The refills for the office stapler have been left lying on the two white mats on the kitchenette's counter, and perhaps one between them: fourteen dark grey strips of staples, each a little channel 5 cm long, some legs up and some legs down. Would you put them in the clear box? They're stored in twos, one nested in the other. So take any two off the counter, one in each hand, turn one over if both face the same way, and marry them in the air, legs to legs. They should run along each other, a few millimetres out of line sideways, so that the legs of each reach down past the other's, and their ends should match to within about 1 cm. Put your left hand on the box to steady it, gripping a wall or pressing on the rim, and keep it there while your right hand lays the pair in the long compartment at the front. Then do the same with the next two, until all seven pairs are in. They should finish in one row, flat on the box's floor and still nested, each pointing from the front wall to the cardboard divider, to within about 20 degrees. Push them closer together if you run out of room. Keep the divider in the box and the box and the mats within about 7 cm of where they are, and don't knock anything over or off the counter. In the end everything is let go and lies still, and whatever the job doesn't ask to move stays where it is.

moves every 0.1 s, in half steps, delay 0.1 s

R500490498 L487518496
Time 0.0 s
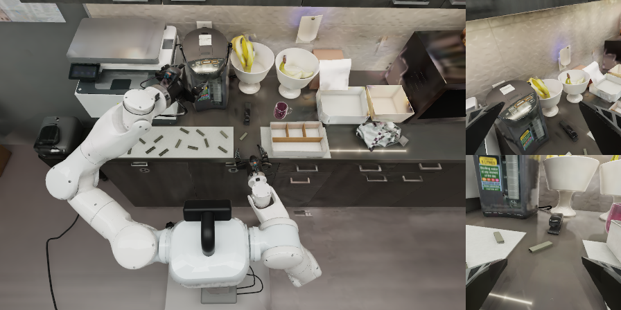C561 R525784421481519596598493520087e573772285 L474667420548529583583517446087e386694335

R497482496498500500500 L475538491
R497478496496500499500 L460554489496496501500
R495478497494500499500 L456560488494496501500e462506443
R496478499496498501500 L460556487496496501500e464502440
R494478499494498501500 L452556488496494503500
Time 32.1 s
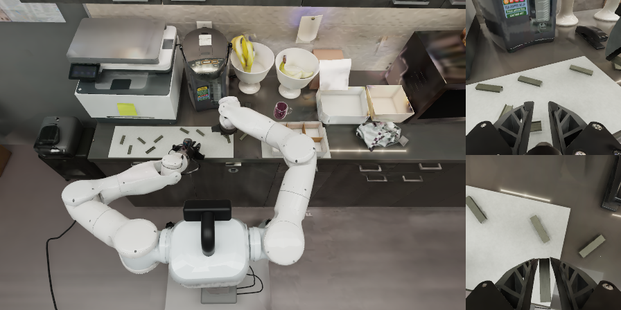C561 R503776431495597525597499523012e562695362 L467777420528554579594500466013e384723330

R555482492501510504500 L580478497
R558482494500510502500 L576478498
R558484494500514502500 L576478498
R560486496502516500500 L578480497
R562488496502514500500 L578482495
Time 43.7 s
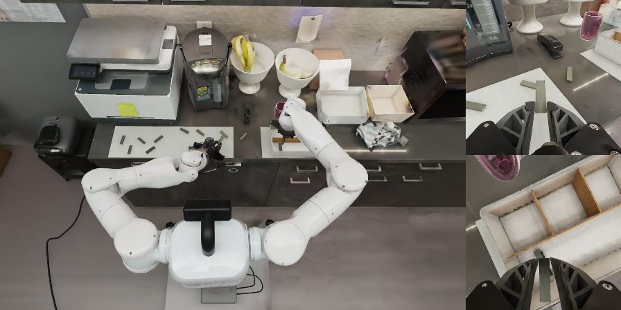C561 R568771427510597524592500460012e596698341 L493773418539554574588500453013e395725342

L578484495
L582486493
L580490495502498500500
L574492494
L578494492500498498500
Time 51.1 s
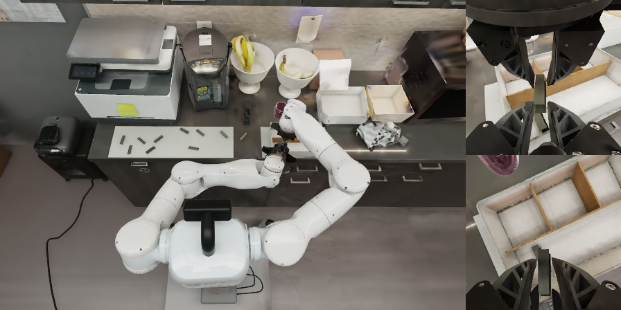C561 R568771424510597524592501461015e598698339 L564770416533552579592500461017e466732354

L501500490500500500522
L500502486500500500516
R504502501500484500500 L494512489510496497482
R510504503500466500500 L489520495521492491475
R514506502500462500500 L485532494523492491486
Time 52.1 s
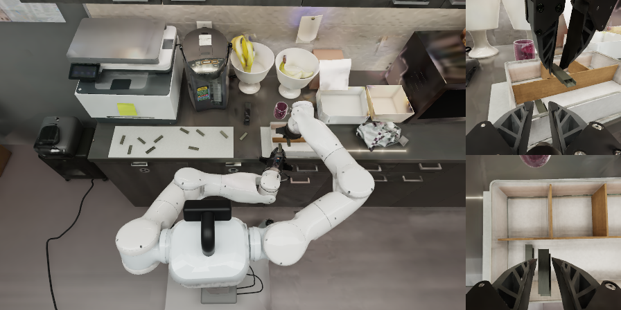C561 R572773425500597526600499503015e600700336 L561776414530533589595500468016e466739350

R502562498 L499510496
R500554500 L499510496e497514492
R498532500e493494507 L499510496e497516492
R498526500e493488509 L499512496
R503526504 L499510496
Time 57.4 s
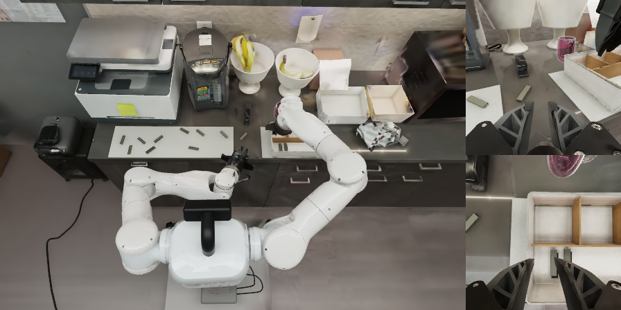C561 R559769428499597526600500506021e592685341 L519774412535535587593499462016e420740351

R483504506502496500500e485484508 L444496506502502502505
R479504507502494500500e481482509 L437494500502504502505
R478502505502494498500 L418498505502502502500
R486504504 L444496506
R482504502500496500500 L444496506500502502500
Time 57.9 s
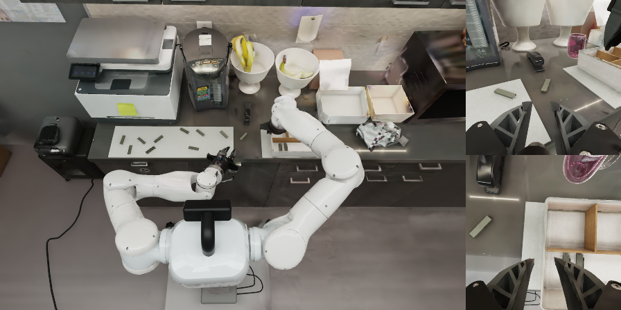C561 R553769429498596527600499510021e588682344 L504775412538536585592500460020e404736345

R475506505500494500500 L437496500500506500500
R471504508502492500500 L418498505502504502500
R482504504 L442498504
R482504504500494500500e485488506 L444496504502502502500
R474506503500490500500e481486509 L437496500502506500500
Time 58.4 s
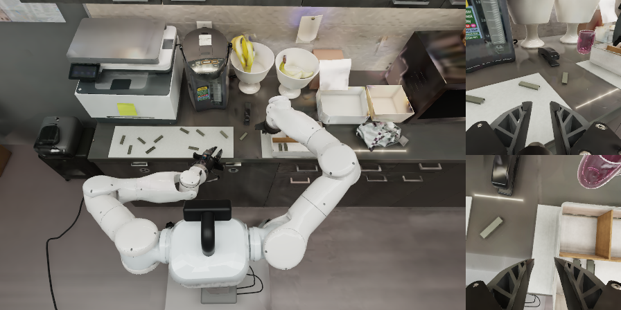C561 R547770430496596527599500515021e586682346 L490775411541536583590499456020e391730336

R479504507502490500500 L418498505502504502500
R489502506 L442498504
R484504504502494500500 L442496504501502504500
R476504505502490500500 L437496500500508502500
R471506506502488502500e481490509 L418496505502506502500
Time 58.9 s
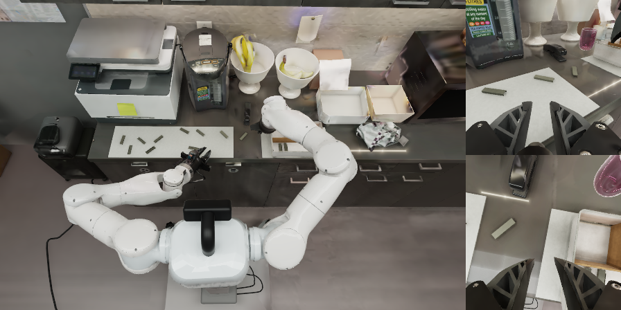C561 R541771432494596529597500524021e582681348 L475776411547537580586498450020e381724324

R480506505502494500500e483486506 L440498506
R489504506502494498500 L440500506503502504500
R480506505502488500500 L437498500500508502500
R473506506502486502500 L416500505501506504500
R482504502500492502500 L440498506
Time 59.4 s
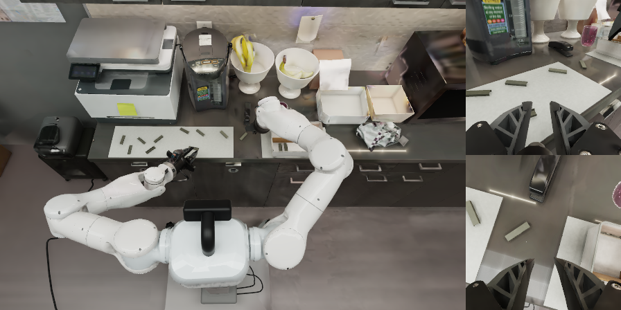C561 R535772433490595530595500532021e579680350 L462776410552537577583498445020e374718314

R482504504502492500500e483488506 L440498506503502504500
R477506507504486499500e479488507 L436498501500508502500
R475506507502484500500 L416502503501506504500
R475508507502486502500 L416500503503506504500
R469510506502484502500 L418500503501506504500
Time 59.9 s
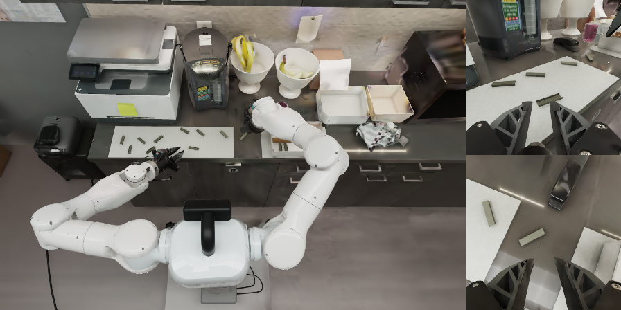C561 R528773434485594530590500544021e575679352 L444777410557538573579498439020e371714304

R473508506502486502500 L430502503501504504500
R467508507502486502500e475494511 L432500505501506504500
R461508509504484501500e467494512 L428500502501508504500
R481506507502490498500 L446496505
R481506509502492500500 L452498504503504504500
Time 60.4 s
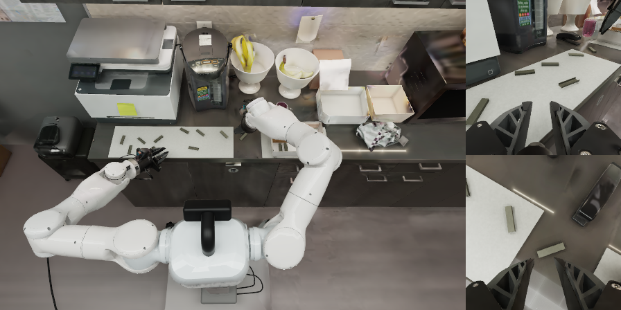C561 R519774435480593530583500555021e570679354 L429778410560539569576499435020e370712299

R467510509502488502500 L450498501502508502500
R455512508502486502500 L434500505501506504500
R455510510502488502500 L442500504501506504500
R459510510502490502500 L448498505
R463512511502490500500 L454500504500504502500
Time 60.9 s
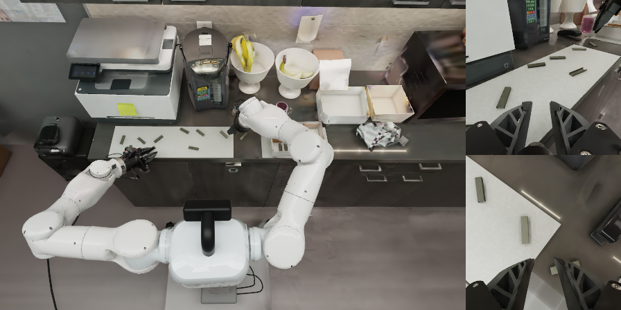C561 R509776437476593529577500564021e565681357 L417778409564540566572499430020e370712298

R467512511500492500500e465506513 L460500503
R469512510500494502500 L462500505500502502500
R477512511 L468502504
R481514509500498500500 L471504506500502502500
R481516511 L480512505
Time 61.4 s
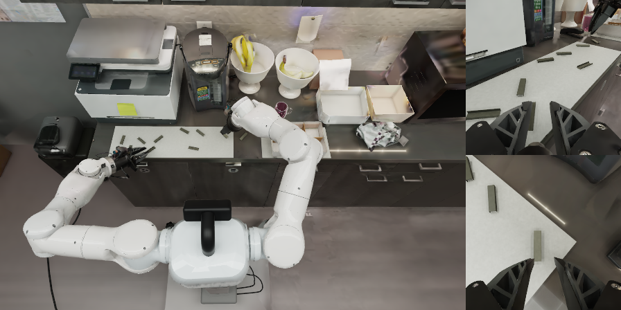C561 R501779439474592528573500568021e558683360 L407779409565540564570499429020e370712300

R485518512 L487516506
R487518510 L493518505
R489514508 L495516505
R491512507 L496514503
R491510507 L496514503
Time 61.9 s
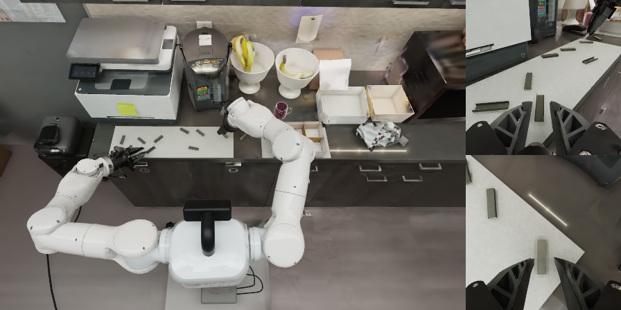C561 R497783441473592528573500568021e554687362 L404782411565540564570499429020e371713302

R491510507 L494514503
R491510507 L494514503
R497508505e486500502 L498510500
R500504502e490496499 L500504498
R506500503 L502502500
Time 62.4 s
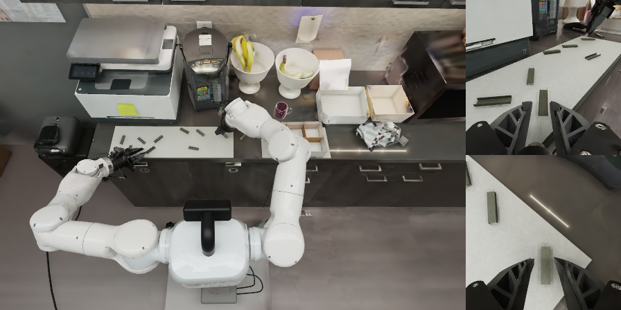C561 R495785442473592528573501569021e551688363 L403784412565540564570499429020e371714304

R505500503
hold
hold
hold
hold
hold
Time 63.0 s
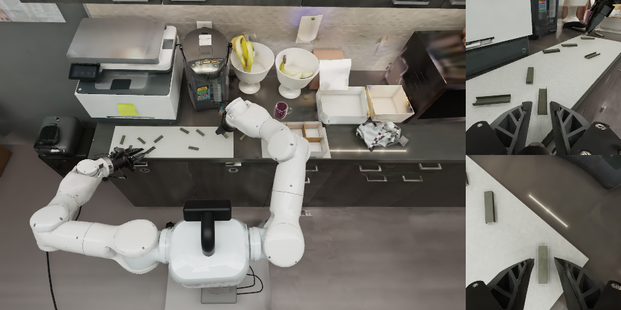C561 R496785443473592528573500568021e550689363 L403785411566541564570499428020e371715304

hold
R491514507 L505512503
R484528514502502500500 L511526509502502502500
R485530512 L511530507
R491526507 L506530503
R497514505500500500494 L500518502498500500496
R500508500500500500494 L500510500
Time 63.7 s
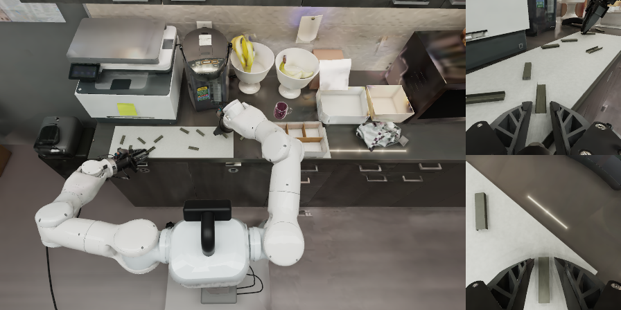C561 R493790445474592529574500568020e547693365 L405789413566540563569501428020e372717307

R500506500500500500490 L500506498500500500490
R502506498500500500492 L497506496500500500492
R502504498 L497506496
R501504496 L496506499
R505488495 L506482497
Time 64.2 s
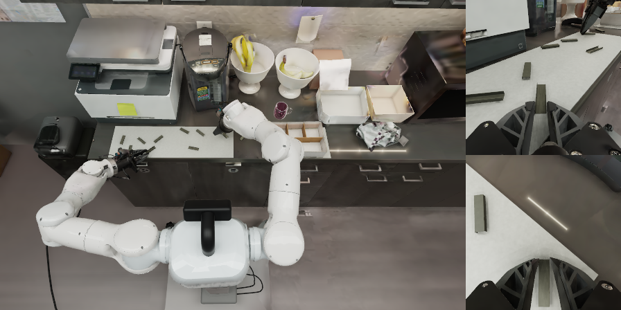C561 R492790446473592530574500568011e547693365 L406790413566540564569501428013e372717308

R509470495 L514458496498498500505
R514460496 L536448501
R516462498 L553452505
R518470496500502500500 L563462502
R522474495500504500500 L565470501
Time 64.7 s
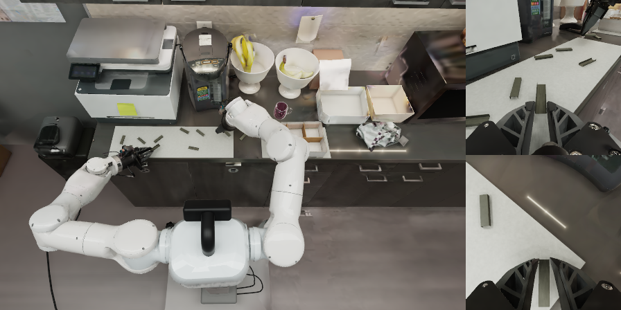C561 R496784444474592529574500567011e550688363 L414783413565541564570500428013e371714304

R525476495500506500500 L569476501502498500500
R527478494500506500500 L573480500
R527480492500508502500 L573482500502498500500
R529484492500510502500 L575482502
R529484492500508500500 L577482500502500498500
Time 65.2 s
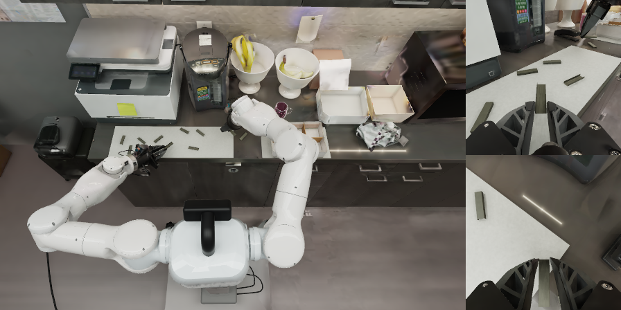C561 R503780443476592530578500563011e556684361 L431779413563541566572501430013e371713304

R529484494502510500500 L577480502502498498500
R531484494502512500500 L577482500
R529486492500512500500 L579482499500498498500
R529486492500514502500 L577482502500496498500
R531486492500516502500 L579480499502496500500
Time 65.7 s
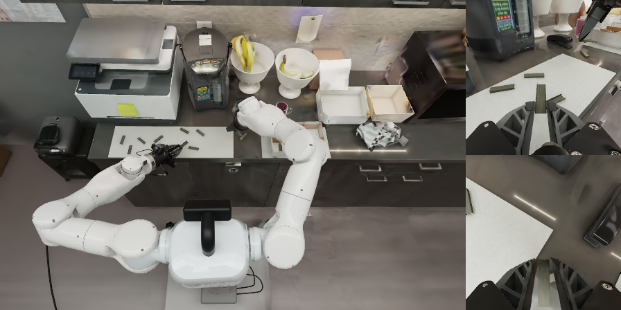C561 R511777441479592533584500554011e562680358 L449776413561541568574500433013e372715308

R531488492500514500500 L579482499
R529486494502516500500 L581482499502498498500
R529486494502518500500 L579482501502494498500
R529488492500518500500 L580484497500496498500
R531488492500520502500 L582488495500496498500
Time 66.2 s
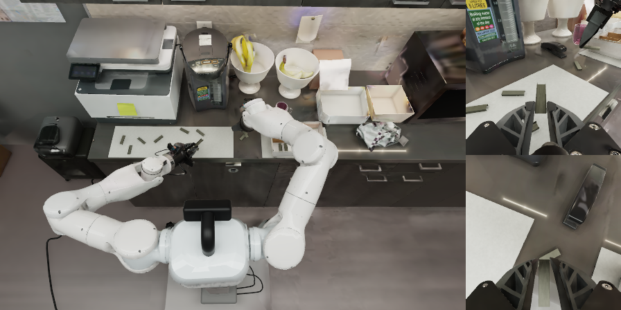C561 R520774439485592536592499540011e567677355 L467772414557541572578501438013e376718318

R531488494502522502500 L581488499500494498500
R531490494502522500500 L582490497500496498500
R531490492500524500500 L582492497502496498500
R533490491500526500500 L582496497500494498500
R531490494500524500500 L582496495500494498500
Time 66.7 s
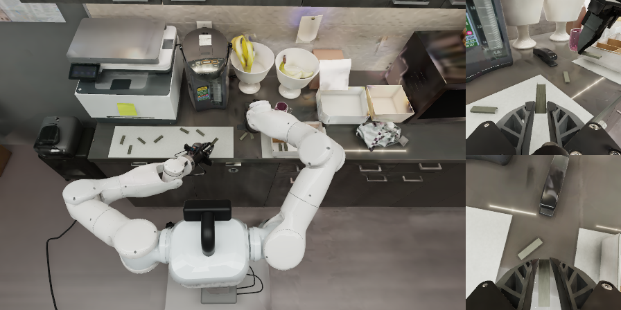C561 R528773436493592538598500520011e571675352 L485771414551541576582501443013e384723331

R531492494500522500500 L582496497500496498500
R531492494502524500500 L582500497500494498500
R531492492502524500500e527508490 L581500499500494498500
R531492492500522502500e533514489 L582500497500496498500
R527494492501520504500 L581500499500494498500
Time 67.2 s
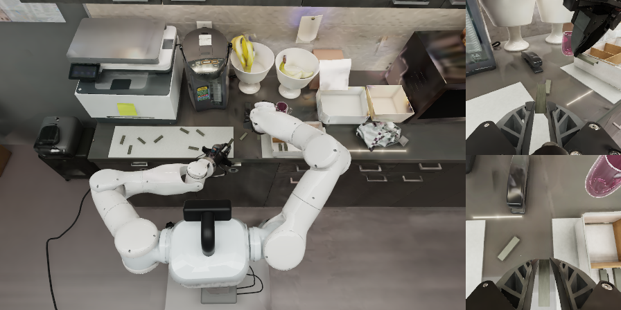C561 R538771434502592539600499498011e575674349 L503771414546540579586501449013e399730344

R527494492500518502500 L576502496500494498500
R533494491500520500500 L576502496500496498500
R541496490502522500500e535520487 L578502497500494498500
R529496494502514500500e537528489 L560498498
R523498493501514504500 L560500498500496498500
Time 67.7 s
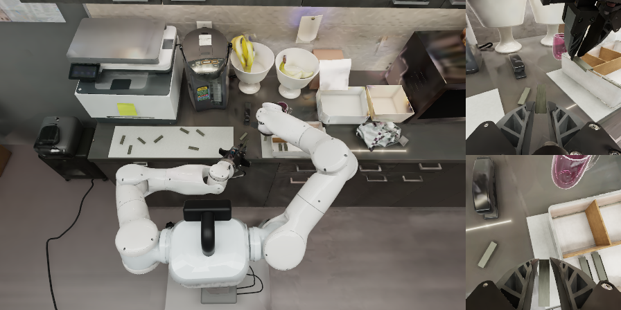C561 R547771432509592538598499480011e581677347 L521772414542540582589500454013e417736352

R531496492500518502500 L563502504500494500500
R539496491500518500500 L572500496500496498500
R535496491502516500500e532528486 L566498497500496498500
R531496492502514502500e536534485 L558500498500496498500
R521500491501510504500 L554500499500496500500
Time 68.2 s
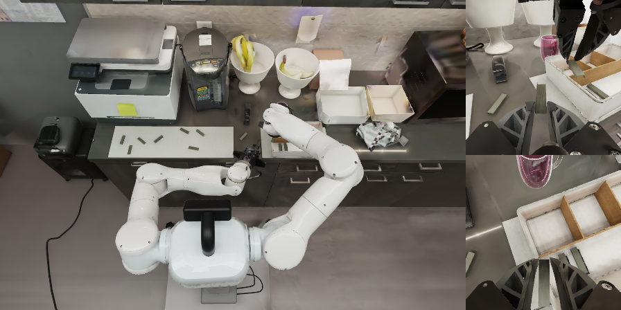C561 R557771430515592537594499466011e587681344 L535773414538540584591500459013e433739354

R522496495500506502500 L546500500
R524496497500506500500 L544500498500498498500
R539496493e531526478 L536500499
R547496490e540532470 L530500500
R531498490 L520498501
